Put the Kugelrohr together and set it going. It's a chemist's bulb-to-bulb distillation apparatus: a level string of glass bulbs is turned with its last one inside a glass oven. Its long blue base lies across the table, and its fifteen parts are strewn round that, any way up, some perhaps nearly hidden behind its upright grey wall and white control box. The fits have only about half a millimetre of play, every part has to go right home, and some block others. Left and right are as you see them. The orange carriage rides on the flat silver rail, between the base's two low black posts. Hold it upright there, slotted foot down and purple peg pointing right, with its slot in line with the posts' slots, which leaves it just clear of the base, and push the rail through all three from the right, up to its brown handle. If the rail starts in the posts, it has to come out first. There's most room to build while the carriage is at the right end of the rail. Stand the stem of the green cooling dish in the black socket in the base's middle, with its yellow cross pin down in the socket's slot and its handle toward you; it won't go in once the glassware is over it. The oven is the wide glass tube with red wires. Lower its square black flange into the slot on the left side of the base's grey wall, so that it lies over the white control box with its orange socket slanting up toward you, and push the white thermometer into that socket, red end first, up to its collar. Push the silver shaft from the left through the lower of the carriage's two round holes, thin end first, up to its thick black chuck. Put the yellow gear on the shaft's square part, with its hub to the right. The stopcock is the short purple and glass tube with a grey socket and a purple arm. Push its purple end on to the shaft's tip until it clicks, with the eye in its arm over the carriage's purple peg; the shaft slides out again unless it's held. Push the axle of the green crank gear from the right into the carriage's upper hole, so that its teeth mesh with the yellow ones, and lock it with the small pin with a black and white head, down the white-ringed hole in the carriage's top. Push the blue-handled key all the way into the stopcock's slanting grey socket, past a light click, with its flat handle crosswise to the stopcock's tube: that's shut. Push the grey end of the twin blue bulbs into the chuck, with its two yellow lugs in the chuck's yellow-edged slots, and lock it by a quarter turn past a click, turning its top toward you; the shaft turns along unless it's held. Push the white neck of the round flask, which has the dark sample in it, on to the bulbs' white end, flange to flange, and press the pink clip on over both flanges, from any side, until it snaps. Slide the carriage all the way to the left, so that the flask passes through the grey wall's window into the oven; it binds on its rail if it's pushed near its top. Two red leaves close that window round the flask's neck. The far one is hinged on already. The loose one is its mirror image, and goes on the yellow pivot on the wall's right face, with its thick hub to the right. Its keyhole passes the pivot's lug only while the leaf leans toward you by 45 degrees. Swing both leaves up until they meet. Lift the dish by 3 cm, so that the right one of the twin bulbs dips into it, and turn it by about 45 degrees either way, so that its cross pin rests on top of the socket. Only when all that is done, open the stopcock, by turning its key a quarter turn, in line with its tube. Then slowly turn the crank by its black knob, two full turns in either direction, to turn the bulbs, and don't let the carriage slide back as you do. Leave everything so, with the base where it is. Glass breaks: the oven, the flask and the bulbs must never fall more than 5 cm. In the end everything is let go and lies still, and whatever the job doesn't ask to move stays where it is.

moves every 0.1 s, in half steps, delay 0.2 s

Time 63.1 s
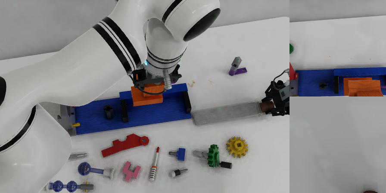C563 R581693339483598510516513402026e593595280 L506645330496597525599500514044e468572278

hold
hold
hold
R500500500500500500514
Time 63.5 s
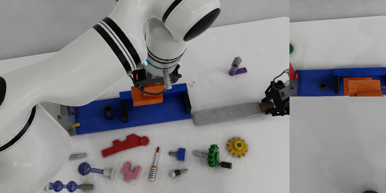C563 R581693339484598510516513402026e593595280 L506645330496597525599500514044e468572278

R500500500500500500510
R500500500500500500508
hold
hold
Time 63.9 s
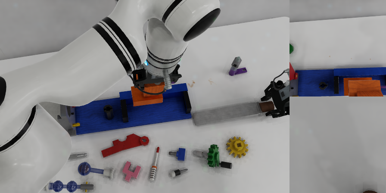C563 R581693339483598510516513402035e593595280 L506645330496597525599500514044e468572278

hold
R500500500510502489500
R502498502517504480500
R497500495520500479500
R500500498522502477500
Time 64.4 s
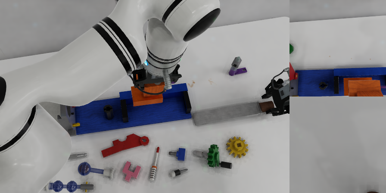C563 R581693340489598516514517402035e595598276 L506645330496597525599500514044e468572278

R499500496512500486500
R497500495
hold
hold
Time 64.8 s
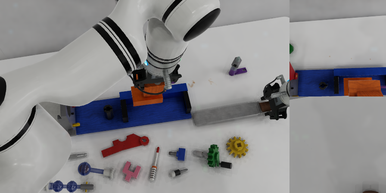C563 R581693339501597526516526405035e597605268 L506645330496597525599500514044e468572278

hold
R500504500
R498510498
R498510498
R498504500
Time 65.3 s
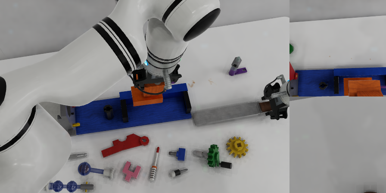C563 R581693339501597526516526405035e597605268 L506645330496597525599500514044e468572278

hold
hold
R500502500500498500465
R500502500500498500465
